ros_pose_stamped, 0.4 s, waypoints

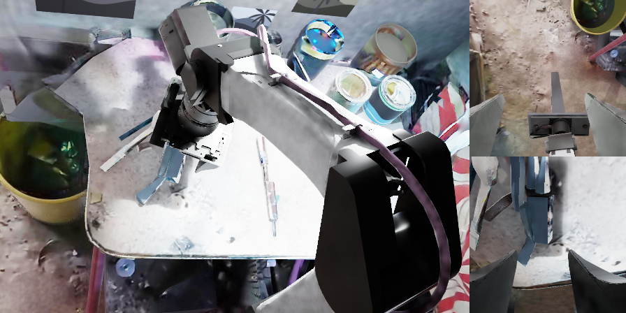R 273 -137 60, 16 -6 -99, -37 -93 0, 54. L 277 272 315, 46 1 -89, 0 -100 -1, 87. Camera -3 7 711, 37 -31 -88, -12 -95 28
right_pose: {position: {x: 0.2735, y: -0.1367, z: 0.0599}, orientation: {x: 0.979, y: -0.185, z: 0.085, w: 0.014}}
right_gripper: {position: 0.0543}
left_pose: {position: {x: 0.2770, y: 0.2722, z: 0.3153}, orientation: {x: -0.971, y: 0.003, z: -0.238, w: 0.004}}
left_gripper: {position: 0.0870}

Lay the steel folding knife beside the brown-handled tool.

right_pose: {position: {x: 0.2812, y: -0.1357, z: 0.0161}, orientation: {x: 0.977, y: -0.189, z: 0.093, w: 0.026}}
right_gripper: {position: 0.0548}
left_pose: {position: {x: 0.2771, y: 0.2721, z: 0.3156}, orientation: {x: -0.971, y: 0.003, z: -0.239, w: 0.004}}
